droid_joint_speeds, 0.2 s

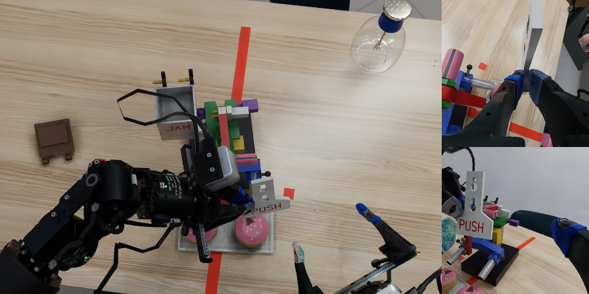R joints -19 60 -49 88 34 -9 75, 194 -151 227, 76 59 27, 59 -80 11, 90. L joints -10 -28 34 113 -51 -27 53, 214 -45 209, 14 -85 -51, -92 -30 24, 5. Camera 60 -25 895, 32 4 -95, 12 -99 0

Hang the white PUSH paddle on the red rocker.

[-0.02, 0.03, -0.10, -0.21, -0.23, 0.24, 0.03, 0.00, 0.32, -0.16, 0.03, -0.12, 0.67, -0.41, -0.54, 1.00]
